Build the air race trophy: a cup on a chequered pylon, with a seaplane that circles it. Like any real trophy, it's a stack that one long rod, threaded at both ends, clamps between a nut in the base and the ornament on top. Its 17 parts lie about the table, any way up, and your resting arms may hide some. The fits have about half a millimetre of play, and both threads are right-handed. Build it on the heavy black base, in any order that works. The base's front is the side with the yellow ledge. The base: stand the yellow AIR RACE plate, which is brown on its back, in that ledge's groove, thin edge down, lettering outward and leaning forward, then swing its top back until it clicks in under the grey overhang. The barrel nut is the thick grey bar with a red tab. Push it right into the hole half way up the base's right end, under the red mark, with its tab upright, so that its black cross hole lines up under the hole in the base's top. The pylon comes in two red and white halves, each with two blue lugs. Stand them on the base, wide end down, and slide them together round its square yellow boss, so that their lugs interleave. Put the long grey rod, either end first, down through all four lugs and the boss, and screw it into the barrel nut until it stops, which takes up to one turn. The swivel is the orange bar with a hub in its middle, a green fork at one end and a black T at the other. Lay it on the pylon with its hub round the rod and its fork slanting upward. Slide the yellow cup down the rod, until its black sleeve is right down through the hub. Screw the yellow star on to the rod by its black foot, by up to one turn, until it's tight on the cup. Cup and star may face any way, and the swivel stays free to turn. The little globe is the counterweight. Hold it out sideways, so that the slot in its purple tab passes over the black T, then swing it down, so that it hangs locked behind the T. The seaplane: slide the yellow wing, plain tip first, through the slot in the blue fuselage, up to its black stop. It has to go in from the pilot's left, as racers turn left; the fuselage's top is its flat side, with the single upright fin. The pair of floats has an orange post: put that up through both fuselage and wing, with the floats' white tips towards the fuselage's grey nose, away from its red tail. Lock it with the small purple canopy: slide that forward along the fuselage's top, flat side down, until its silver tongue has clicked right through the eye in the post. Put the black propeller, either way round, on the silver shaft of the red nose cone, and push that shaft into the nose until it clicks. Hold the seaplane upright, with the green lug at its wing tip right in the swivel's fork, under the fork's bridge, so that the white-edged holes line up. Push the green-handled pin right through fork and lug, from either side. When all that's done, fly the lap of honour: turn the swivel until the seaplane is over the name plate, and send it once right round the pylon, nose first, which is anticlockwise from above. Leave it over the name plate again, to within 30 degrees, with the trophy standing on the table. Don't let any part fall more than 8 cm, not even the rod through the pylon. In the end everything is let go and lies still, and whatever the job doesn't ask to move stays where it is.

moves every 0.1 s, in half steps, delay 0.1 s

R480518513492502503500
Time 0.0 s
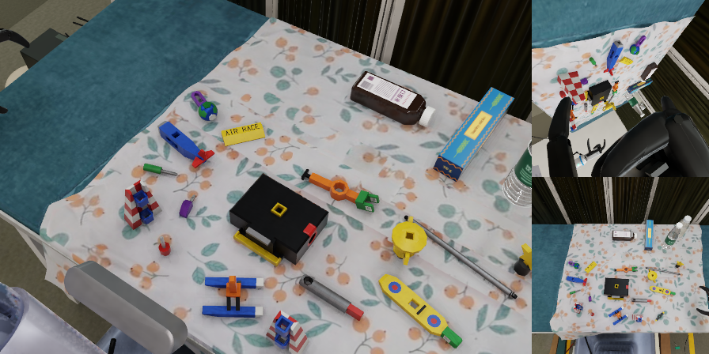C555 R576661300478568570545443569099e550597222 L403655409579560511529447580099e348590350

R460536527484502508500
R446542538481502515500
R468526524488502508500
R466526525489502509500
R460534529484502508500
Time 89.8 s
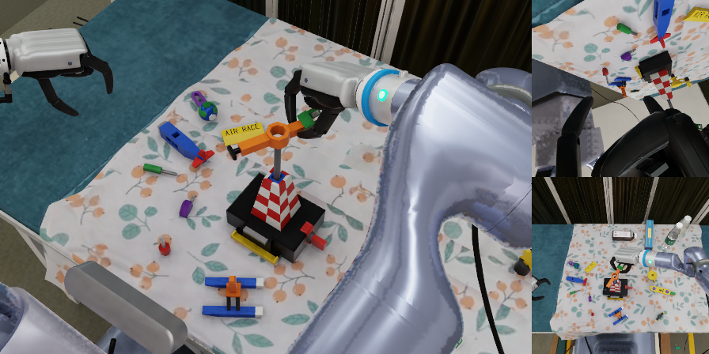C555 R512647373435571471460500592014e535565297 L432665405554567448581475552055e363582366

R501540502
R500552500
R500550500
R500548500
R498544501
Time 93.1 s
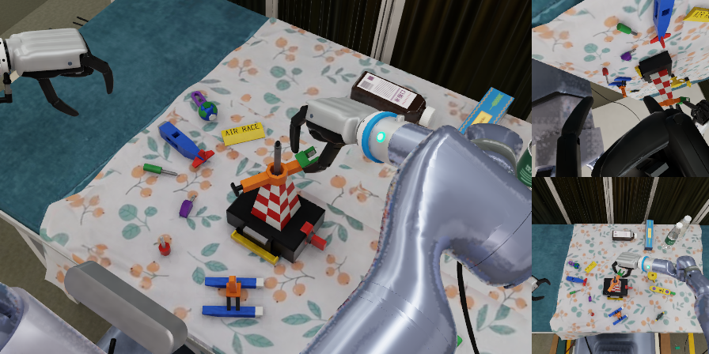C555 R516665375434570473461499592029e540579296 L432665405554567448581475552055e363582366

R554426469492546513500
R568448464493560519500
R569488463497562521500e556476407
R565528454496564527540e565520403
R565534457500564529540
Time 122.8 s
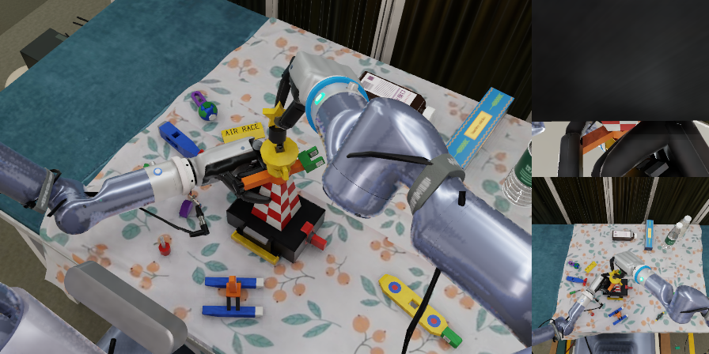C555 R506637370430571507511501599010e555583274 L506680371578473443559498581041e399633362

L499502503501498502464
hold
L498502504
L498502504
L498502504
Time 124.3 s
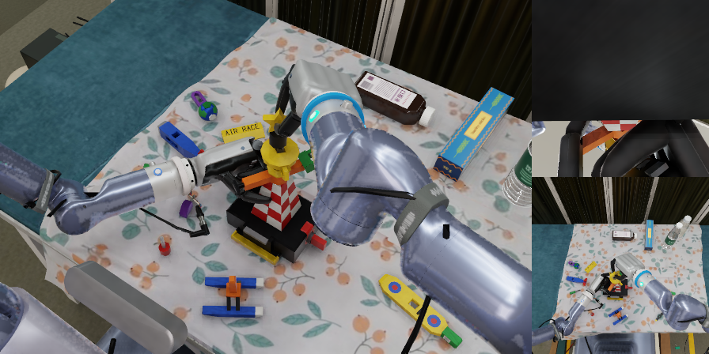C555 R506640370431571512513496599010e555590273 L507680370578474443558498581041e398633362

R502512499 L498502504
R502516499
R502512499
R501514497
R500500500500500500495
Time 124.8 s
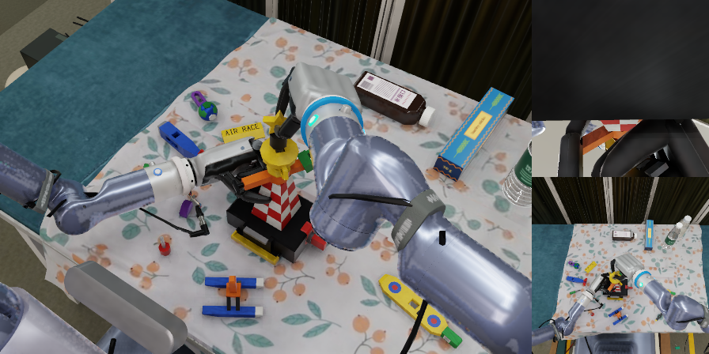C555 R506641370431571513513494599010e555591273 L507680371578473443558498581041e398633362

R500500500
hold
hold
hold
R500492500
R500484500
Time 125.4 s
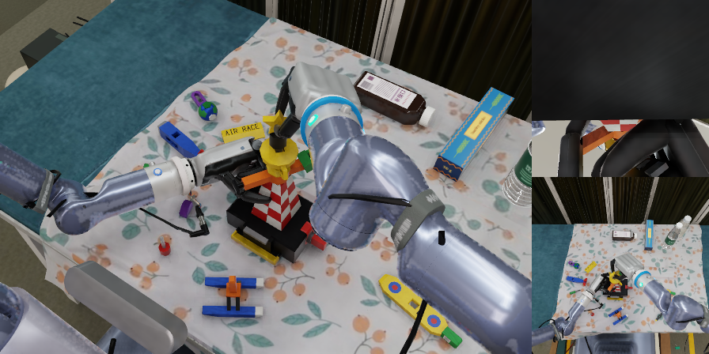C555 R506641370431571513513495599010e555591273 L506680371578473444558498581041e398633362

R501486502
R501492502
hold
hold
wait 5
R501498497498498501495
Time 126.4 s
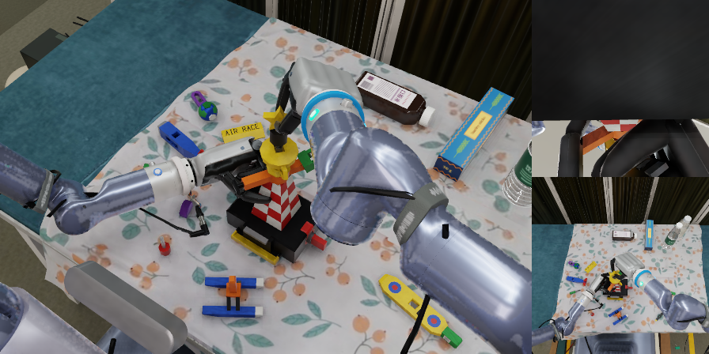C555 R506639370431571513513495599010e555589273 L506680371578473444558498581041e398633362

R502498496496498501495
R503506498
R500512500
R500514500
R502514499
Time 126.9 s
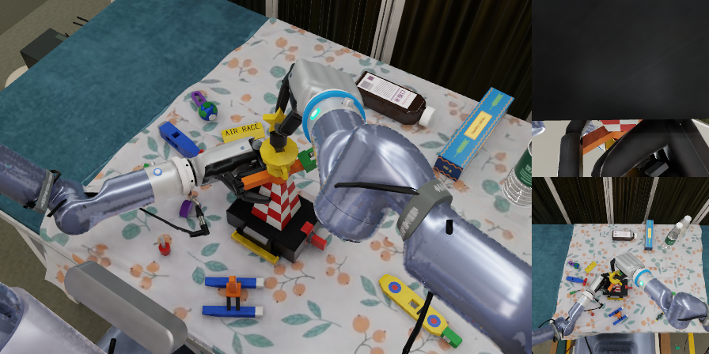C555 R506640370431572511512497599010e555589273 L506680371578473444558498581041e398633362

R502516499
R502516499
R502516499
R501522497
R499518498
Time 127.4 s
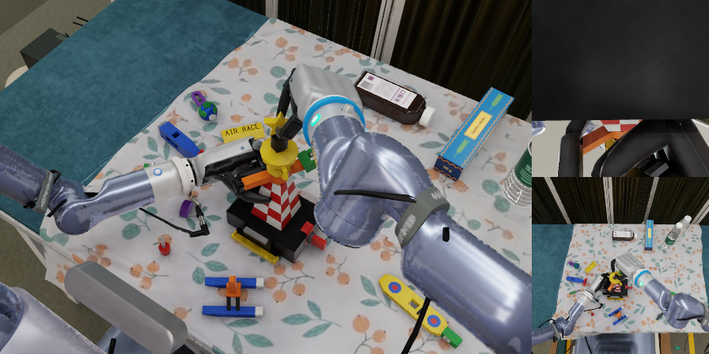C555 R506643370431572511512496599010e555591273 L507680371578473443558498581041e398633362

R501510497
R501506497
R499504498
R499504498
R499504498
R499504498
R499504498
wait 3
R499502498500514500495
R499502498500530500495
R499502498499538498495
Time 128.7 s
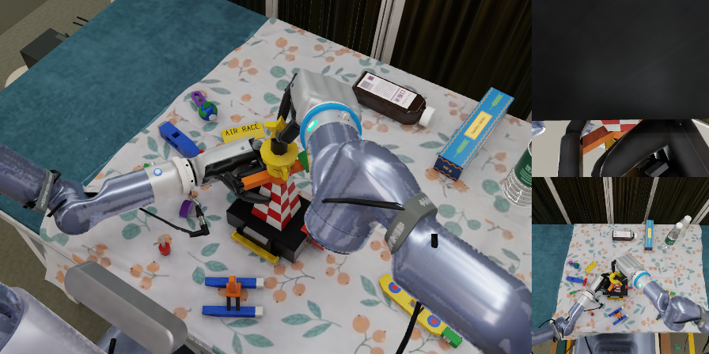C555 R506644370432571519523497597010e553594277 L507680371578473443558498581041e398633362

R499502498499538498495
R499502498499538498495
R497502499499538498495
R497502499498538497495
R497502499498536497495
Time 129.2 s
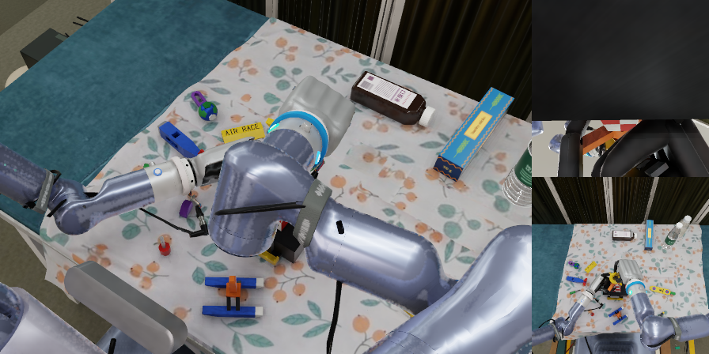C555 R506644370442571541556497583010e542600293 L507680370578473443558498581041e398633362

R497502499499536498495
R499502498499538498495
R499502498499538498495
R499502498497538499495
R497502499497538499495
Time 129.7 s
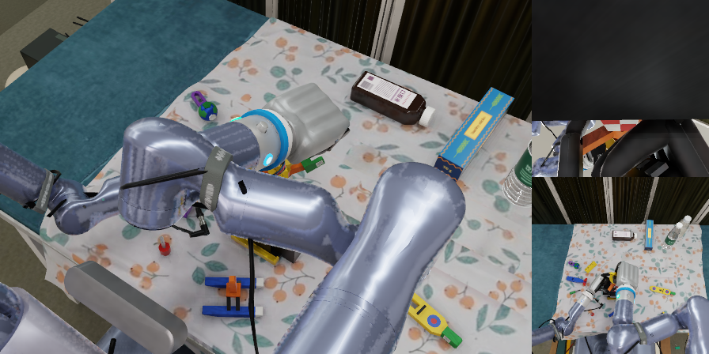C555 R506644370460571558580497560010e525601307 L507680370578473443558498581041e398633362

R497502499498540501495e430484535
R496502498498540501495e432478531
R496502498497536499495
R496502498497538499495
R496502498497538499495
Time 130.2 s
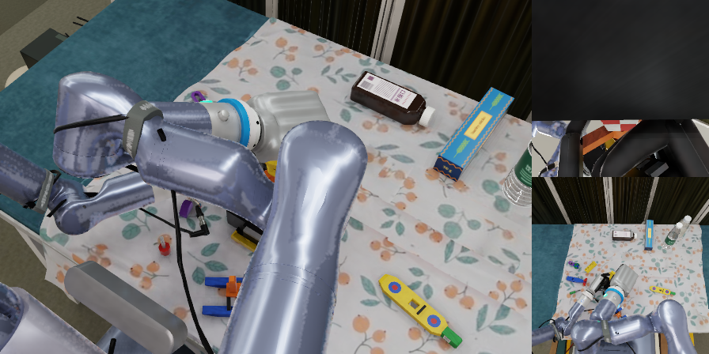C555 R506644371482571568596497528010e508597314 L507680370578473443558498581041e398633362

R496502498497538499495
R497502499498538501495
R497502499498522501495e453480502
R496502498498506501495e484484501
hold
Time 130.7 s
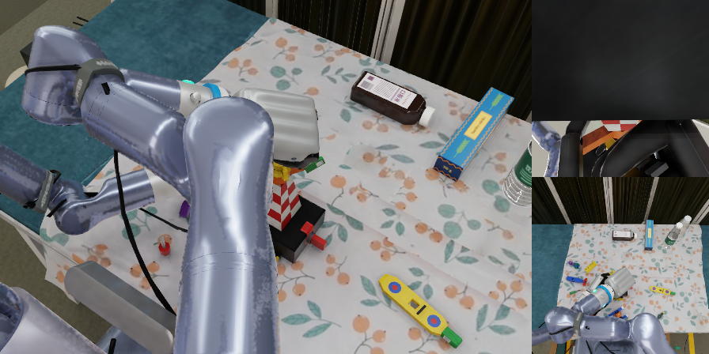C555 R506644370499572570600496505010e494594316 L507680370578473443558498581041e398633362

hold
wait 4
R497502499501500502527
R497502499501500502527
R500502500498500501516
R505496504502502499505
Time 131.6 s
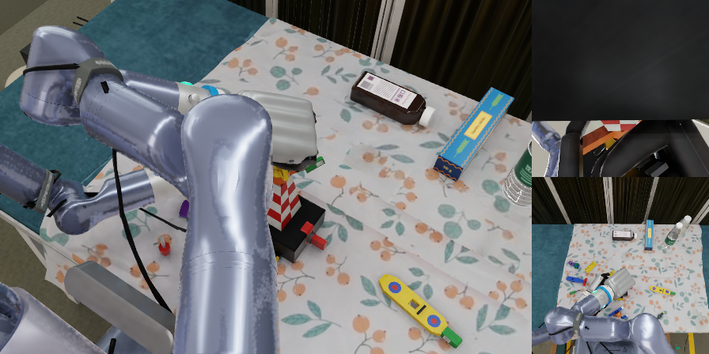C555 R506645370498573569600498506025e494593316 L507680370578473443558498581041e398633362

R503494505
R499496503
hold
R499486488
R501474476
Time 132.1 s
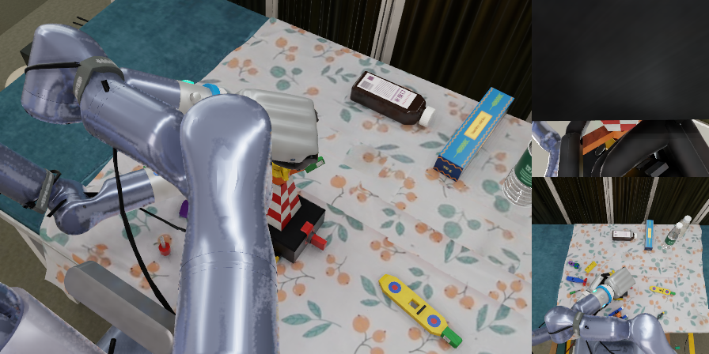C555 R505644370498572570600497506025e495591316 L507680370578473443558498581041e398633362

R505468468
R507466467
R549480469503502501500
R593496469508506502500
R619506466509512503500
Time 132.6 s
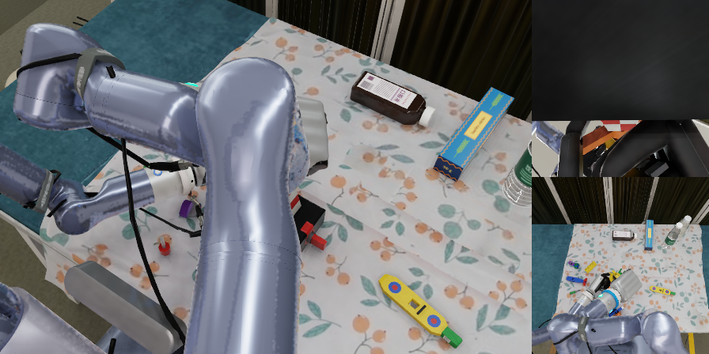C555 R514638362498569573600499503025e505581314 L507680370578473443558498581041e398633362

R616506465509512503500e605474466
R616506465511512505500e598464456
R615506464509510503500
R616506465511510505500
R615506467512510504500
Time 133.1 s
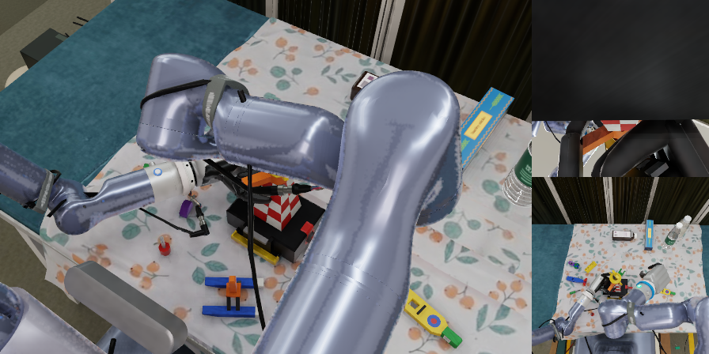C555 R542640354502561579600503495025e530576304 L507680370578473443558498581041e398633362

R616504465512512504500e571466431
R615506467511512505500e562464427
R616504465509510503500
R616506465511510502500
R615506464512512504500
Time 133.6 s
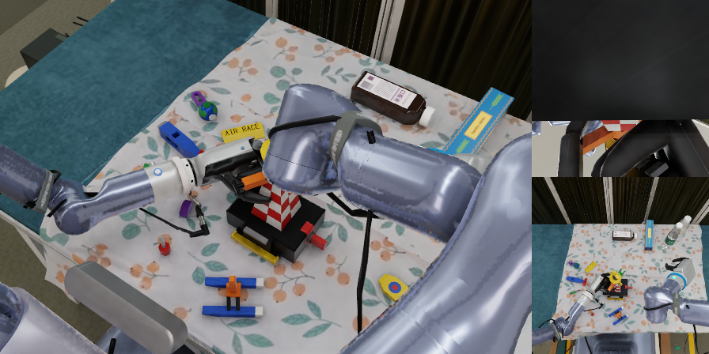C555 R570640347507553585599508487025e546572286 L507680370578473443558498581041e398633362

R614506465512512504500
R615502464512508504500
R616498461514504503500
R585480458520478494500
R549466458523454487500
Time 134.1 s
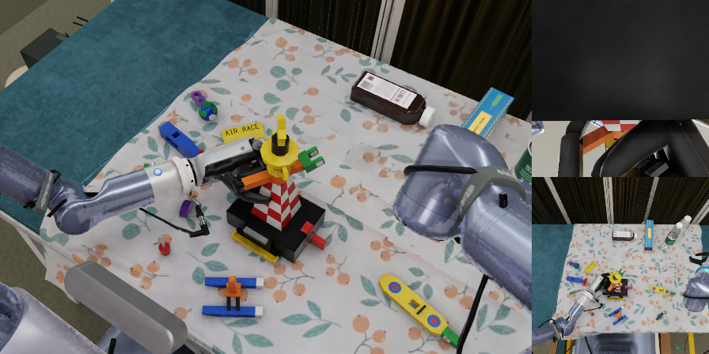C555 R595639340505540592599511490025e554569263 L507680370578473443558498581041e398633362

R493474461513442487500
R456484470505440489500
R412496484499436491500
R398502484492438488500
R433504490494464494500
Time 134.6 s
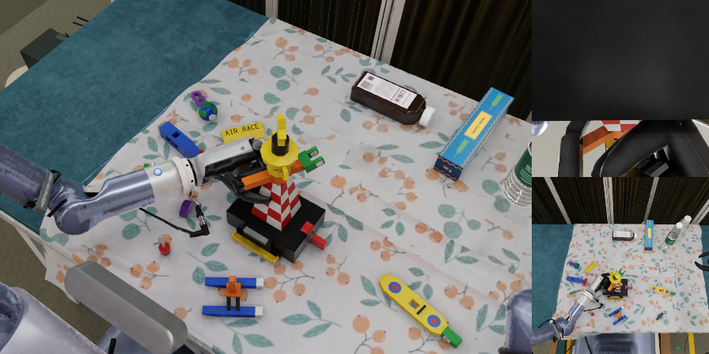C555 R582635334460537584590501543025e552564237 L507680370578473443558498581041e398633362

R482502495499490498500
R505500497e500506493
R503500498
R503500498
hold
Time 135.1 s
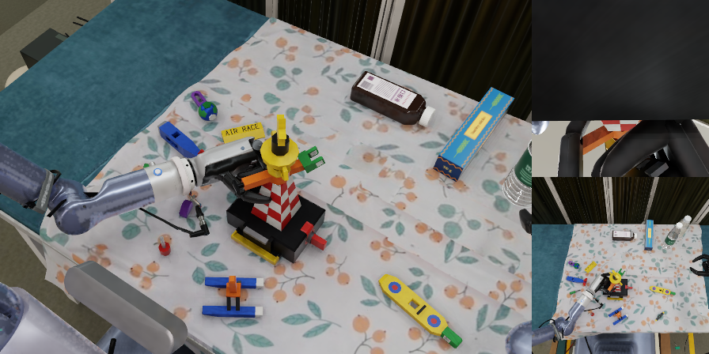C555 R579635333456538582588501547025e550564232 L507680370578473443558498581041e398633362

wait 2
R458504494494476492500
R412510491487452484500
R391508491487442477500
R398502496491442472500
R417492505497446466500
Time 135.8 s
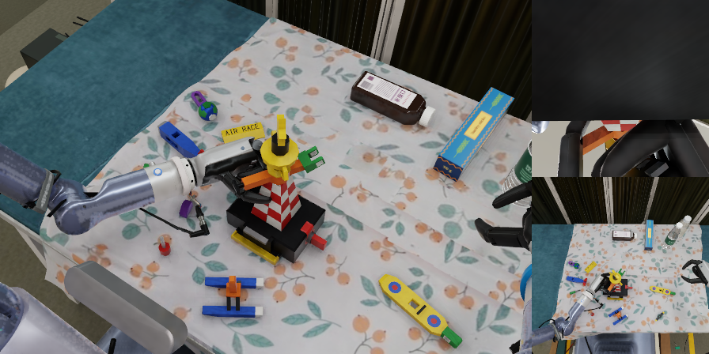C555 R561636332437552559565493576025e549565227 L507680370578473443558498581041e398633362

R430484513502448463500
R442464529512452461500
R452452537520456458500
R458442545527458458500
R457440548528460459500
